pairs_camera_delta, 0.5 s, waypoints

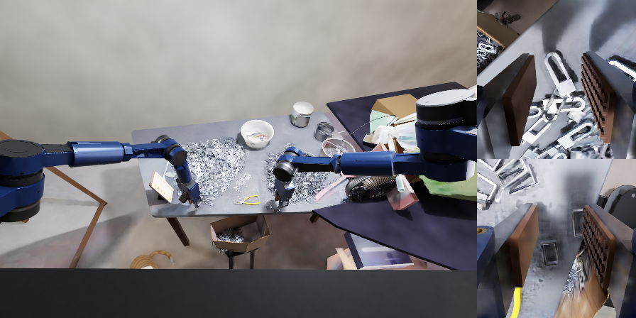R 182 196 934, 0 63 77, 30 74 -61, 29. L -198 199 926, 0 63 77, -80 -46 38, 29. Base. Camera 890, 0 -64 -77

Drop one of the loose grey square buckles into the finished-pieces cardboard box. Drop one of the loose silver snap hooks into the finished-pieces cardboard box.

R: position x=-1 y=+11 z=+4 rotation rx=+0.1 ry=-1.8 rz=-1.4 grip=+1 | L: position x=+1 y=+6 z=+9 rotation rx=+0.1 ry=-5.9 rz=-7.0 grip=-1 | base forward=+0 left=+0 turn_left=+0.0
